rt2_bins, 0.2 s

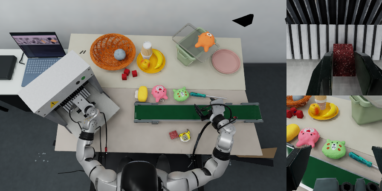R 351 -293 226, 84 34 -43, 38 -93 -1, 82. L 389 335 116, 57 64 -51, 74 -67 -1, 25. Camera 79 -5 1034, 36 0 -93, 0 -100 0

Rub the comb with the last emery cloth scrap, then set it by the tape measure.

0 128 128 128 128 128 128 0 144 113 128 128 128 128 255
